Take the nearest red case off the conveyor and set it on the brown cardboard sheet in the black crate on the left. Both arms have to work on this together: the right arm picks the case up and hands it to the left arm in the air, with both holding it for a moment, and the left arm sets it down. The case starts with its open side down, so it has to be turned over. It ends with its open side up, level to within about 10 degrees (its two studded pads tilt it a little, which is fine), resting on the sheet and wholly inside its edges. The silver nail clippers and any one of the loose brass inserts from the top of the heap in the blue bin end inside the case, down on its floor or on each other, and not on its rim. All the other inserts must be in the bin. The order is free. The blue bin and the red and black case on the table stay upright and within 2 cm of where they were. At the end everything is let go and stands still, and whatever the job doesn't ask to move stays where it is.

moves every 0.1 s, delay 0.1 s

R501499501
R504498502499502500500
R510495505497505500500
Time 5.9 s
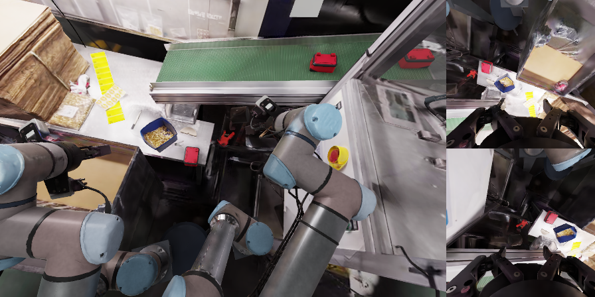C565 R549644336488587547403500475088 L412643302489587549403501477088

R517491509495509500500
R524488513493513500500
R531485518492517499500
R538482523491521498500
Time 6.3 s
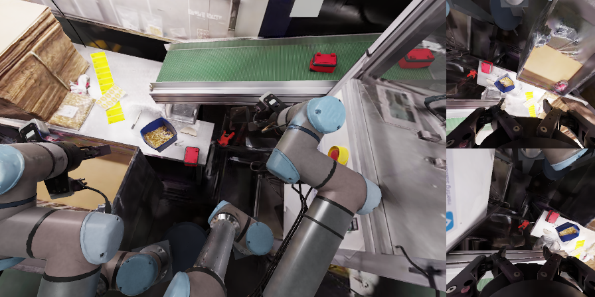C565 R553642339492589544401499483088 L412643302489587549403501477088

R545479528490525498500
R551477534490529497500
R556475539490532496500
R561475545491535494500
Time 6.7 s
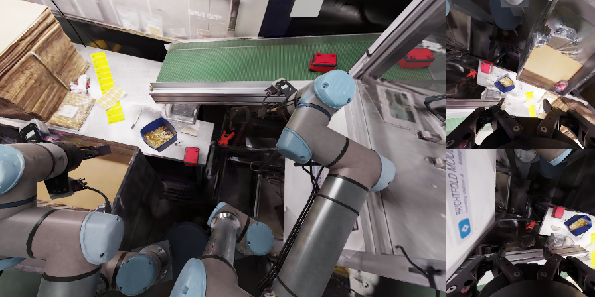C565 R564637346502593537400501504088 L412643302489587549403501477088

R564475551492537492500
R566475556493539491500
R567476562495541489500
R567477567497542488500
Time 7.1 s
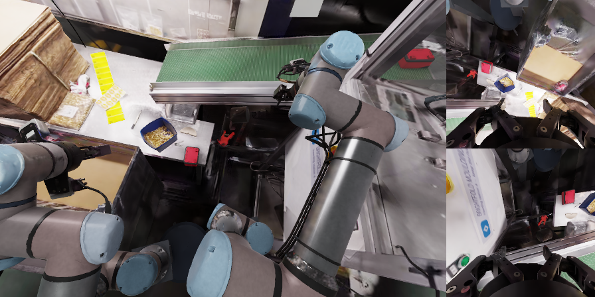C565 R580630358519594527407508535088 L412643302489587549403501477088

R566479571500543486500
R564481575502543484500
R560484578505543482500
R556487580507542481500
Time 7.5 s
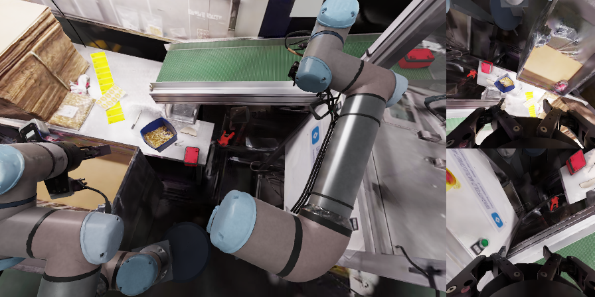C565 R594626373536592518424517562088 L412643302489587549403501477088

R551490581510540480500
R545493582512538479500
R539496581515536478500
R533499579516534478500
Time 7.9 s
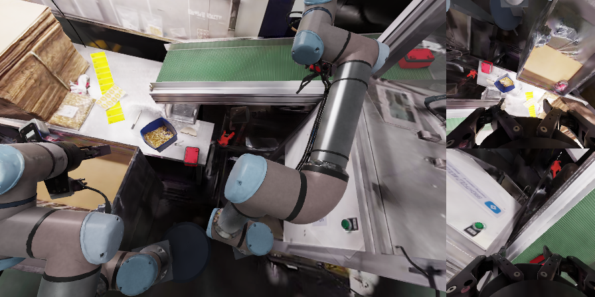C565 R606623392555583509453522585088 L412643302489587549403501477088

R527501576518531478500
R521504572519529478500
R515505567519526479500
R510507562519523480500
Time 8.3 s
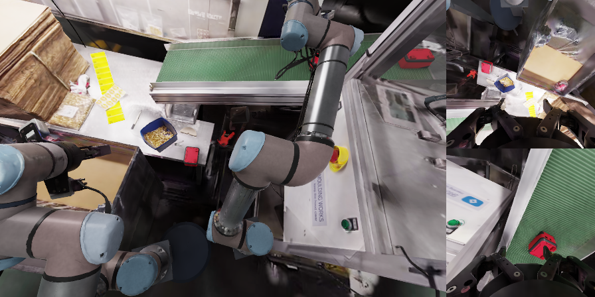C565 R614623411571571503481515597088 L412643302489587549403501477088

R506508556518519481500
R503508549517516483500
R501508542516514485500
R499508535514511487500
